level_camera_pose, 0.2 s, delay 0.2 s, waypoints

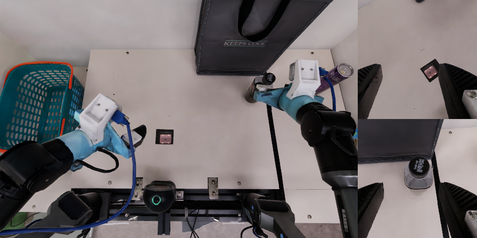R 284 506 241, 5 73 68, 100 1 -8, 69. L -138 476 129, 38 78 51, 81 0 -59, 70. Camera 863, -1 96 27, 100 1 0
R571627310505573568600501492069 L465619282538578551581500441070

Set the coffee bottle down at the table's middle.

R572629314505573568600500492070 L465619282537578551581500441071
